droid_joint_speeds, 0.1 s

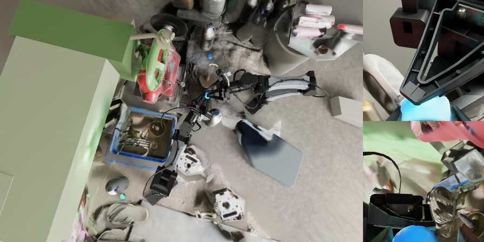R joints 49 54 47 2 -11 43, 206 -112 345, 49 87 -8, 60 -40 -69, 41. L joints -64 101 63 54 11 28, 202 -91 336, 25 -93 26, -79 -35 -50, 29. Camera 70 182 1502, 10 -9 -99, -66 -75 0

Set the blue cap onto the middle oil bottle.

[-0.01, 0.00, 0.00, 0.01, -0.03, 0.00, 0.70, 0.00, 0.00, 0.00, 0.00, 0.00, 0.00, 0.76]
